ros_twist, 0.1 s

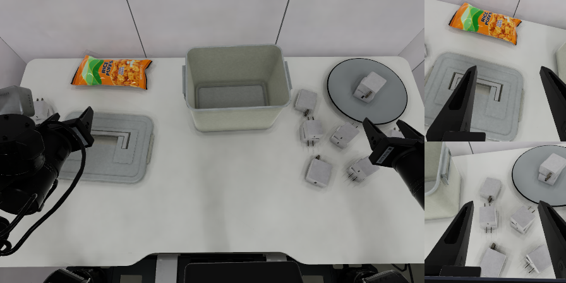R 294 -290 233, 91 3 -41, -2 -99 -12, 65. L 311 286 237, 88 4 -46, 14 -97 19, 65. Camera 77 27 673, 38 0 -92, 0 -100 0

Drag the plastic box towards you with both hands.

right_twist: {linear: {x: 0.174, y: 0.188, z: -0.042}, angular: {x: -0.17, y: 0.17, z: 0.09}}
right_gripper: {position: 0.057}
left_twist: {linear: {x: 0.135, y: -0.232, z: -0.049}, angular: {x: 0.23, y: 0.09, z: -0.03}}
left_gripper: {position: 0.057}
